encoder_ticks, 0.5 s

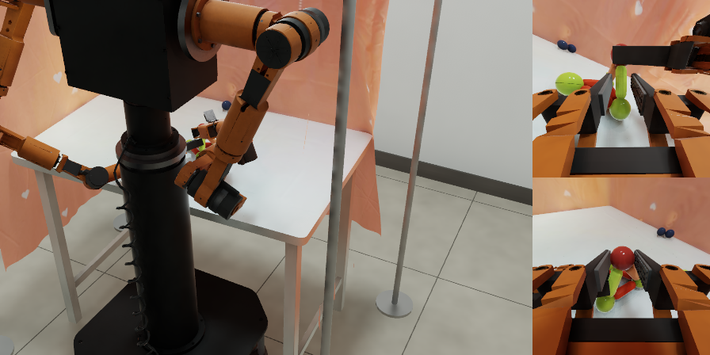R joints 86 -113 -92 -77 41 43 -87, 385 110 91, 56 69 -46, 80 -59 8, 34. L joints -61 -81 139 -82 -25 -45 7, 350 115 58, 88 -48 4, -43 -75 49, 27. Camera -1054 -867 1056, 74 39 -55, 47 -88 0
3026,757,996,1166,2512,2532,1060,34,1359,1129,3631,1112,1761,1537,2125,27

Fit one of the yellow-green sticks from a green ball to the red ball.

3026,757,996,1166,2512,2532,1060,28,1387,1150,3629,1085,1764,1532,2128,28
